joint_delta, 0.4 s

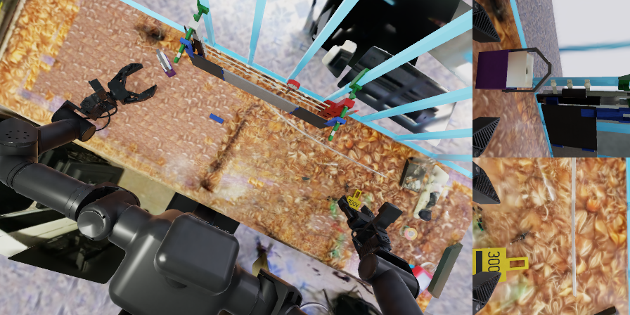R joints 15 -142 37 -125 -125 -6 4, 369 -463 91, 42 3 -91, 7 -100 0, 85. L joints 77 83 17 -88 78 -55 -21, 386 477 80, 89 -40 -22, -41 -91 -2, 92. Camera 295 32 996, -1 -1 -100, 52 -86 0

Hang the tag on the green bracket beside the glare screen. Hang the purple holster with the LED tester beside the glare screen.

R556490464574478570544499 L588652422574716359401501
